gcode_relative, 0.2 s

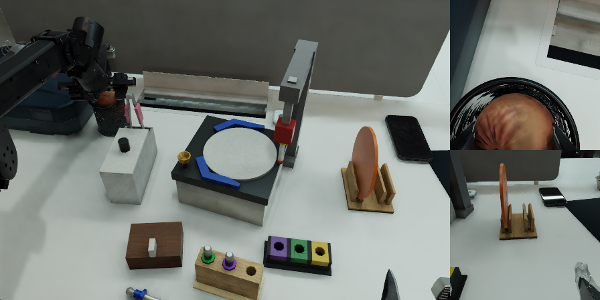R 244 -299 132, 99 4 -15, 4 -100 -1, 88. L 615 361 93, 53 14 -83, 26 -97 1, 54. Camera -26 -71 606, 70 15 -70, 20 -98 0

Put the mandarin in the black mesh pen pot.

T2 G91 G1 X0.7 Y0.1 Z-4.8 A0.1 B0.6 C0.1 S13.5
